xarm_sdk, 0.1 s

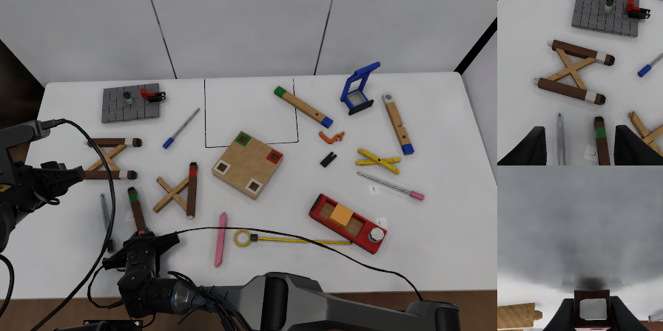R 226 261 20, 66 23 -71, -33 94 0, 18. L 263 345 302, 66 9 -75, 22 -97 8, 39. Camera 1 4 861, 43 1 -90, -3 -100 -2
right.set_servo_cartesian([225.6, 261.4, 20.3, 179.9, 44.5, -160.8])
right.set_gripper_position(151)
left.set_servo_cartesian([262.6, 344.9, 301.6, 174.1, -41.5, 16.8])
left.set_gripper_position(332)

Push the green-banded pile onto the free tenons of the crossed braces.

right.set_servo_cartesian([230.5, 249.3, 60.0, 183.5, 44.8, -158.2])
right.set_gripper_position(0)
left.set_servo_cartesian([310.3, 293.5, 288.4, 166.0, -37.7, 19.6])
left.set_gripper_position(337)
